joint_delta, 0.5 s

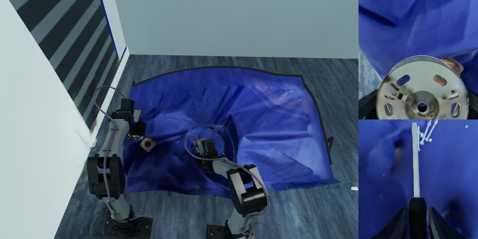R joints 21 103 47 -2 0 -2, 367 -86 24, 49 20 -85, 40 -92 1, 20. L joints 6 102 86 -53 2 6, 409 266 162, 35 0 -94, -1 -100 0, 77. Camera -80 13 1011, 57 4 -82, 10 -100 2

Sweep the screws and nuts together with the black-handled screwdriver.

R495479519459489504480 L500500500500500500460
